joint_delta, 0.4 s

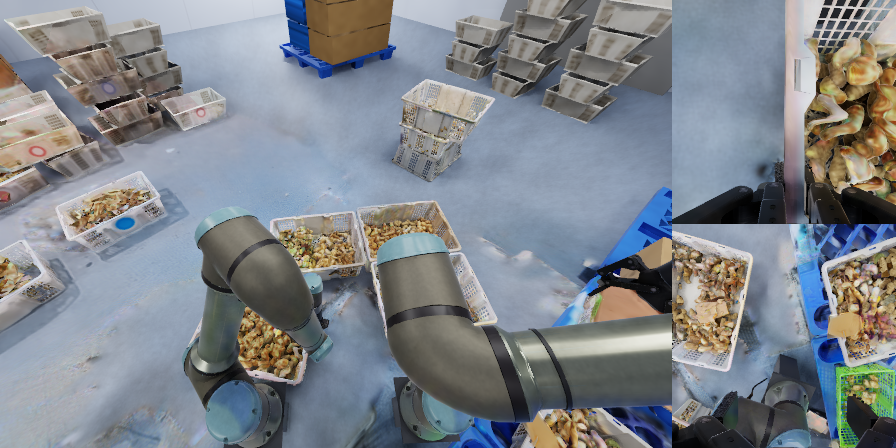R joints -1 -108 84 -56 -94 160, 111 -527 745, -6 19 -98, -94 -34 -1, 88. L joints 42 -61 145 -165 -97 -34, 273 102 168, -20 6 -98, 23 97 1, 15. Camera -41 8 1238, 63 -1 -78, -3 -100 -1

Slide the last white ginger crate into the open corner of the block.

R500500500500500500499 L490500490504495487485
